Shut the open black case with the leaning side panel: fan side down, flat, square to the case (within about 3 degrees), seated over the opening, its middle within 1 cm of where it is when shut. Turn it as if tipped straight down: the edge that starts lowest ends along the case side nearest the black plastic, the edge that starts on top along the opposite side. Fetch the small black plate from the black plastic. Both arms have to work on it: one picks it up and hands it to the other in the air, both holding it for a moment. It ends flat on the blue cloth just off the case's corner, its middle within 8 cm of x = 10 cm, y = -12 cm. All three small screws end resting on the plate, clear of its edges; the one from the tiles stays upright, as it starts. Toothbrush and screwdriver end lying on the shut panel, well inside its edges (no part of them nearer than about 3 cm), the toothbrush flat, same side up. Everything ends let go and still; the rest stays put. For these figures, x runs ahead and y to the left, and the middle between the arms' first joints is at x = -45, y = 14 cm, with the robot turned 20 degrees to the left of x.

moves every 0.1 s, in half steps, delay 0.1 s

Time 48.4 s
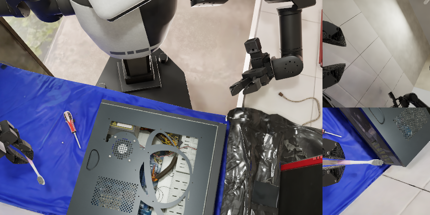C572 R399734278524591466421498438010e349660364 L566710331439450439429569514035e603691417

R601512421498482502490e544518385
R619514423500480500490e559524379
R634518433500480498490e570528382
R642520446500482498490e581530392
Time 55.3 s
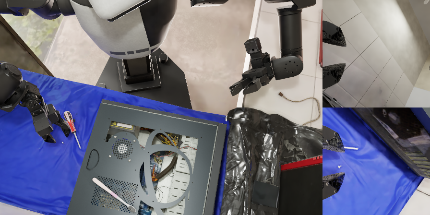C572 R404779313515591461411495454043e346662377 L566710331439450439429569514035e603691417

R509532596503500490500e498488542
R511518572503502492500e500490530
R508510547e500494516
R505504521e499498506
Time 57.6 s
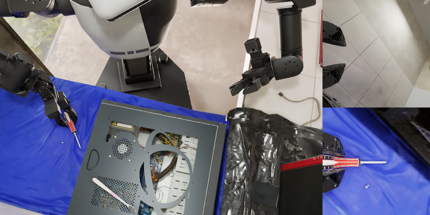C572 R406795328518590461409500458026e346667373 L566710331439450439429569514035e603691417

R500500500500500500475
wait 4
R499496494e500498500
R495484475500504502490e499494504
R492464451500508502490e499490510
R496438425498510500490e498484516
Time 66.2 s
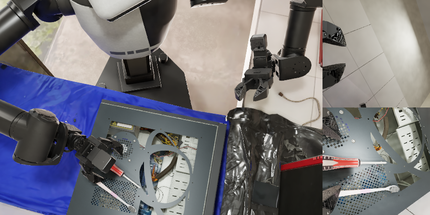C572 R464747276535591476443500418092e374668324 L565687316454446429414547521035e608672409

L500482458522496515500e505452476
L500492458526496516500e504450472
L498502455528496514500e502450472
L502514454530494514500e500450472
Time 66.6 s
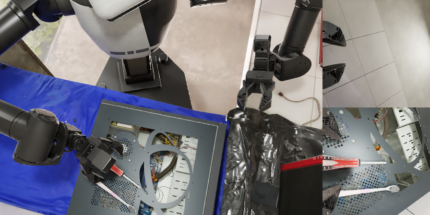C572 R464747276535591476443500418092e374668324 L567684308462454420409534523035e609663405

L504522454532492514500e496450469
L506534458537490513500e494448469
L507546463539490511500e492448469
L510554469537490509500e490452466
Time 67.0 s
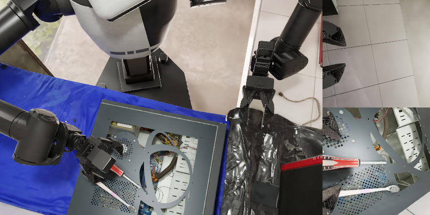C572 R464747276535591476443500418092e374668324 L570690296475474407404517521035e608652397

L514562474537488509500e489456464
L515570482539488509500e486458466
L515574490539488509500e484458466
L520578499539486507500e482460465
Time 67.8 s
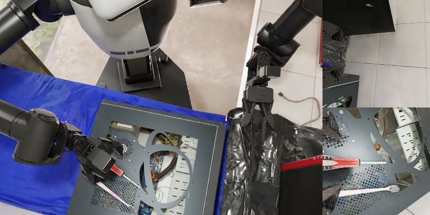C572 R464747276535591476443500418092e374668324 L581720294498526403400499502035e601635384

L524566535530486504500e480476471
L525562540530488502500e479478473
L523554539526488501500e481478477
L521544539522488501500e483482480
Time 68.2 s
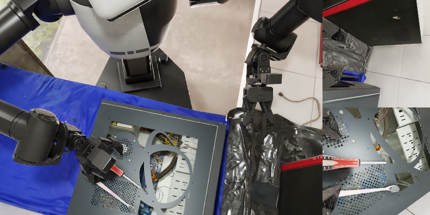C572 R464747276535591476443500418092e374668324 L587732301507545411400498491035e598630379

L519540537520488501500e484486482
L516534532518490500500e486486484
L510526528514494500500e489490489
L507518521510496499500e493494493
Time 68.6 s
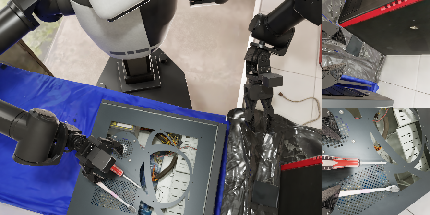C572 R464747276535591476443500418092e374668324 L591739307514555418401499483035e595628376

L504512515506498501500e497496496
L501504506e498500498
L501502504
hold
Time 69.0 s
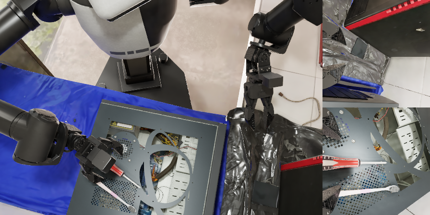C572 R464747276535591476443500418092e374668324 L591740309514558420402500483035e594627375

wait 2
L500504498e501502496
L506512489503502494500e499506490
L515524476503508490500e496512481
L523532461506512487500e496518471
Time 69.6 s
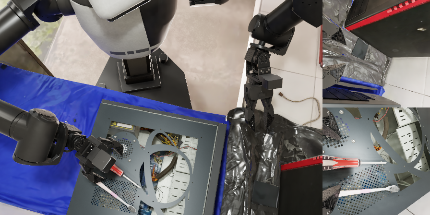C572 R464747276535591476443500418092e374668324 L592742308514558420401502484035e594628373

L531542448508512483500e493522465
L530544429507516481500e491530459
L529548417505516480500e490540452
L527550403505514480500e489546450
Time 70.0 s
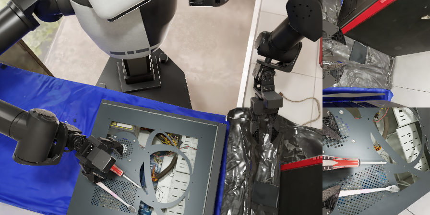C572 R464747276535591476443500418092e374668324 L600752295515561422402517495035e592634365

L521552390504512482500e487552450
L514546379502508484500e483558449
L509544374502504488500e480564451
L499544373499502494500e480570455
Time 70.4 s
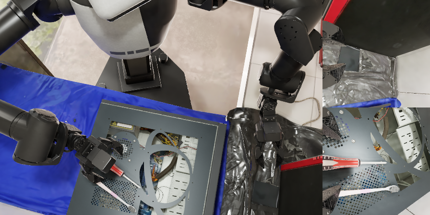C572 R464747276535591476443500418092e374668324 L604763272518562424404528501035e589646355

L492540378498496498500e477574459
L489542388500490502500e476576465
L485540397499488508500e476576471
L487540414498484514500e475576476
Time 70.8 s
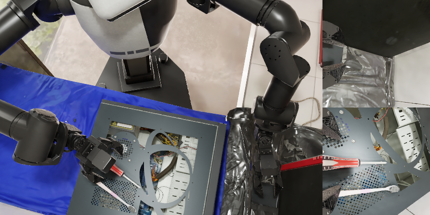C572 R464747276535591476443500418092e374668324 L603772249522563425404528495035e584660348

L491542434500480516500e474574482
L494544451502478518500e476570487
L497544465503476523500e477566493
L501544480503476523500e478560497
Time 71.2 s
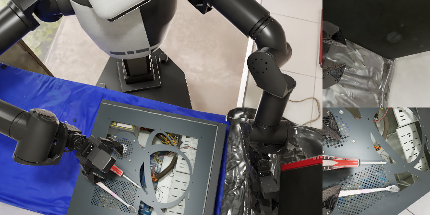C572 R464747276535591476443500418092e374668324 L602780240524567430403517482035e580673345

L503542490501478520500e480554499
L504540501502480518500e484546502
L505534507504482517500e488536502
L503524504502488512500e492526503
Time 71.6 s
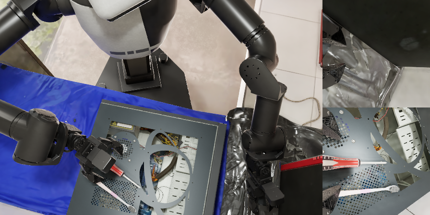C572 R464747276535591476443500418092e374668324 L603789239525572435405504468035e576683344

L502512500499492508500e494516501
L502506502e498506502
hold
hold
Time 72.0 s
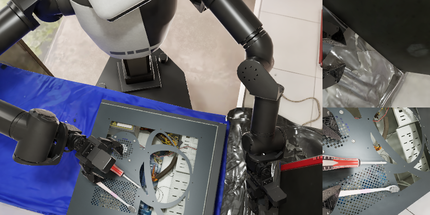C572 R464747276535591476443500418092e374668324 L603791240525573437407500464035e575687344

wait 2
L502504498e494506497
L504516497502500500500e478522495
L503530496e463538493
L499534496e454548494
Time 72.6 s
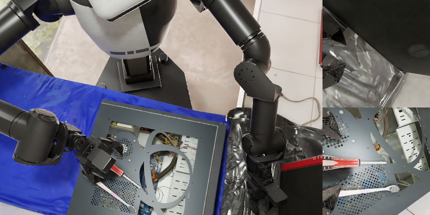C572 R464747276535591476443500418092e374668324 L604794238524574437407499463035e571690344

L497528496e456546498
L496518497e470532500
L498506498e490512501
L498504502
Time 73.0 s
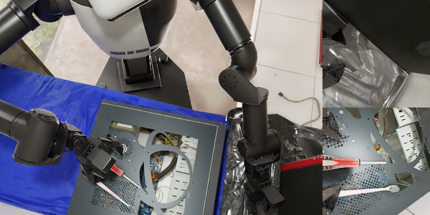C572 R464747276535591476443500418092e374668324 L603797238525573437407500464035e565697343

L498504502
L498504502
L497504504e506496501
L497504504e508494501
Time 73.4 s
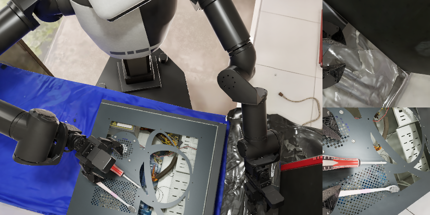C572 R464747276535591476443500418092e374668324 L603797238525573437407500463035e564697343

L498504502
L498502502
L498502502e508494501
L498502502
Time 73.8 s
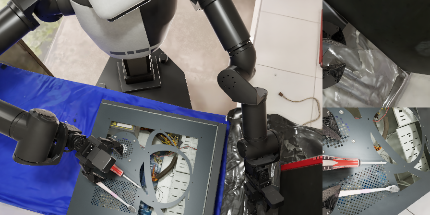C572 R464747276535591476443500418092e374668324 L603797238525573437407500463035e564697343

hold
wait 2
L501502504e512494502
L502504512e526484505
L503504521e541472508
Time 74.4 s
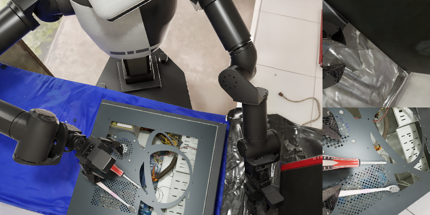C572 R464747276535591476443500418092e374668324 L603797238525573437407500464035e566696344

L502504529e547466510
L498502530e543468512
L497502524e529478510
L498502512e514490504
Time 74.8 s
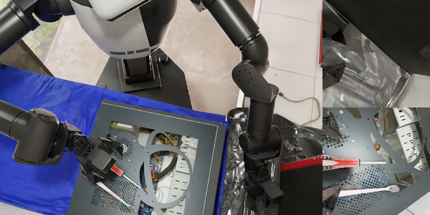C572 R464747276535591476443500418092e374668324 L603797242525573437407500464035e573691345

L499502504
hold
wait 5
L502502512e513494508
L505504539e538480519
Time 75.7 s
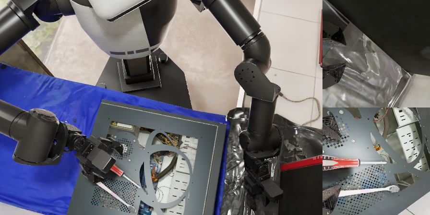C572 R464747276535591476443500418092e374668324 L603797244525573437407500464036e577688347

L504502559e555468529
L499502552e545474526
L496502528e520488513
L497502508
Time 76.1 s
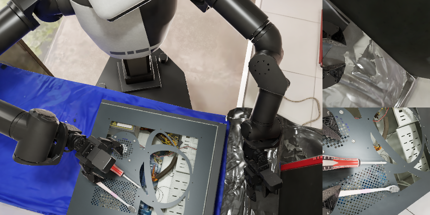C572 R464747276535591476443500418092e374668324 L604797252525573437407500463036e583685350

hold
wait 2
L500488500e508490503
L501460496e519468507
L499448490e521460507
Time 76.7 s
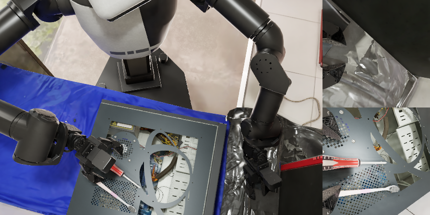C572 R464747276535591476443500418092e374668324 L603796254524575439407500464036e584683351

L505456480494500499500e512476504
L504478486
L505488491
L506486489
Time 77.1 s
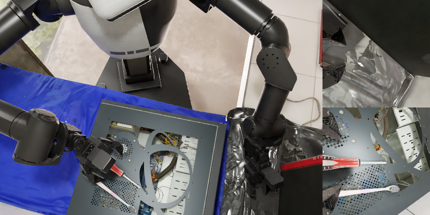C572 R464747276535591476443500418092e374668324 L603793254524575438407500464036e586679352

L506486487
L506486487
L503488490
L501492492
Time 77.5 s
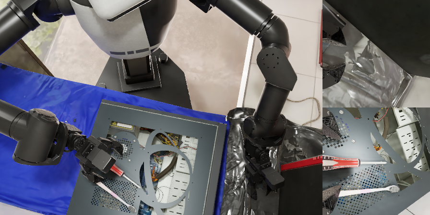C572 R464747276535591476443500418092e374668324 L603792253524574437407500464036e587679352

L501496496
hold
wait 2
L506496497500494500500e498502500
L523492497498476502500e495504495
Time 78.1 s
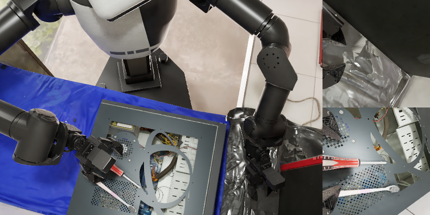C572 R464747276535591476443500418092e374668324 L604790252526573437407500462036e586679351

L540490503499452506500e487508490
L542494516505438509500e483512488
L532498531508430513500e480512485
L513508550512430518500e480512485
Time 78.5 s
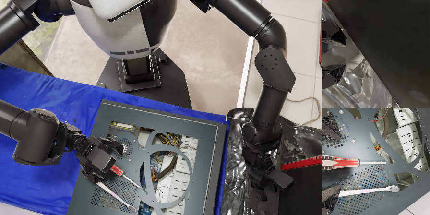C572 R464747276535591476443500418092e374668324 L614789256546577456433497426036e584681350

L492516559515438520500e481512487
L481518554516452518500e485510490
L481510534510472513500e491508495
L490504513503490504500e496504497
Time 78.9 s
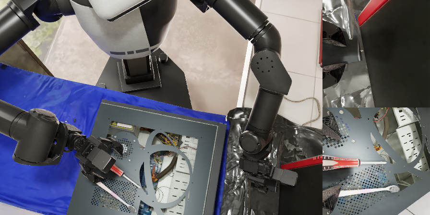C572 R464747276535591476443500418092e374668324 L611792267547586481463500407036e581683348

L499502504
L499504504
L497504504
L497504504
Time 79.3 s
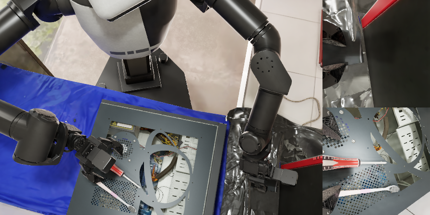C572 R464747276535591476443500418092e374668324 L611792267547586482465500406036e581683347

L498504502
hold
hold
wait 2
L500500500500498500540
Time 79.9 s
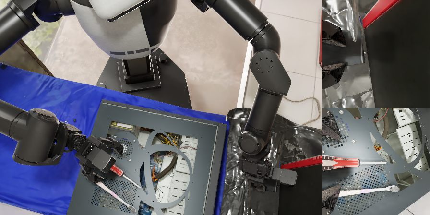C572 R464747276535591476443500418092e374668324 L611792268547587482464500407036e580683347

L500500500500500500540
L500498500500500500540
L500498500500500500530
L500498500500500500518
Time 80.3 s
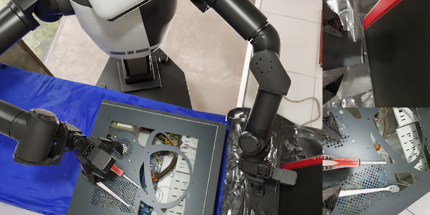C572 R464747276535591476443500418092e374668324 L611792268547587482465500406083e580683347

L500498500500500500509
hold
hold
hold
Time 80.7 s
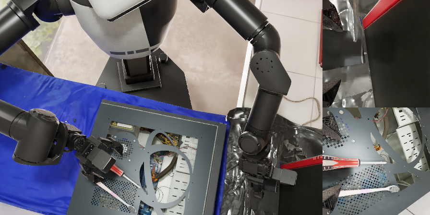C572 R464747276535591476443500418092e374668324 L611792268547587482465500406092e580683347

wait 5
L503500506500492500500e500502500
L509500521500478500500e498506502
L507504525500476502500e500506502
L498506514500490502500e500504502
L496504503
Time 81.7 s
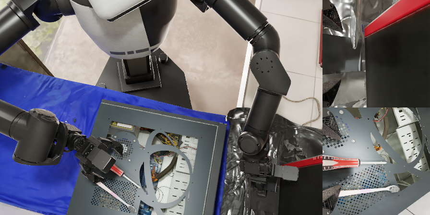C572 R464747276535591476443500418092e374668324 L613792271549587488476500403092e580684347

hold
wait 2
L500520500e488516496
L500552500e465542489
L497562504e459548489
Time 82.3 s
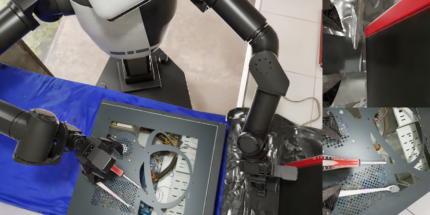C572 R464747276535591476443500418092e374668324 L613795271548587488477499403092e579685347

L497536506e474528495
L500510502
L500500498
hold
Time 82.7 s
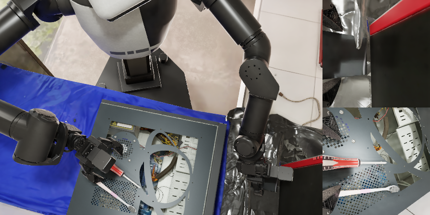C572 R464747276535591476443500418092e374668324 L612801271549587488477500403092e575690346

hold
hold
L500502500500500500460
L500500500500500500460
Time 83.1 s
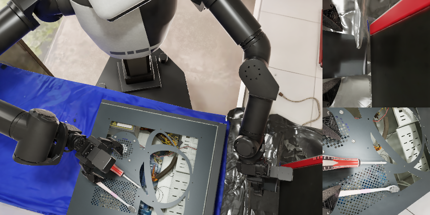C572 R464747276535591476443500418092e374668324 L612801271548587488477500403091e575690346

L500500502500500500460
L500502502500500500460
L500502502500500500460
hold
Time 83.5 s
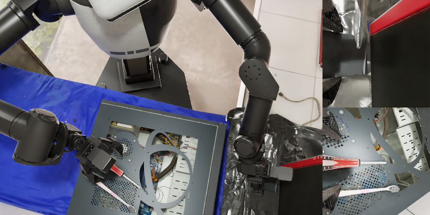C572 R464747276535591476443500418092e374668325 L612801271548587488477499403089e575690346

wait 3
R502498498e500500500
R507496493501500496500e498498502
R514490486499500490500e496498503
R517482478498498488500e491496507
R518476472496496483500e491494507
R525468467495496479500e489492509
